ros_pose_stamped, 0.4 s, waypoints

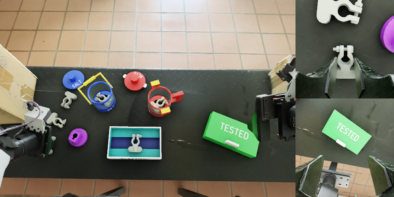R 232 -267 236, 51 12 -85, 20 -98 -2, 84. L 208 382 20, 48 -13 -87, -25 -97 0, 31. Camera 102 30 702, 38 1 -93, 1 -100 0
right_pose: {position: {x: 0.2325, y: -0.2671, z: 0.2357}, orientation: {x: -0.957, y: -0.094, z: -0.271, w: 0.035}}
right_gripper: {position: 0.0836}
left_pose: {position: {x: 0.2085, y: 0.3821, z: 0.0201}, orientation: {x: 0.958, y: -0.123, z: 0.257, w: 0.033}}
left_gripper: {position: 0.0309}

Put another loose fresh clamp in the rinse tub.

right_pose: {position: {x: 0.2669, y: -0.1749, z: 0.2496}, orientation: {x: -0.883, y: -0.167, z: -0.366, w: 0.241}}
left_pose: {position: {x: 0.2000, y: 0.3728, z: 0.0550}, orientation: {x: 0.963, y: -0.114, z: 0.240, w: 0.054}}
left_gripper: {position: 0.0000}
